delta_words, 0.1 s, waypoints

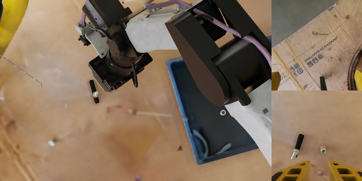R 218 1237 356, 2 100 -2, 78 0 62, 22. L -507 632 274, 0 89 46, 100 -2 3, 94. Camera 1289, 20 95 25, 98 -21 0

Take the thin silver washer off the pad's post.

R left 26 up 13 near 10 tipaway 1 ccw 1 tipleft 1 close 3
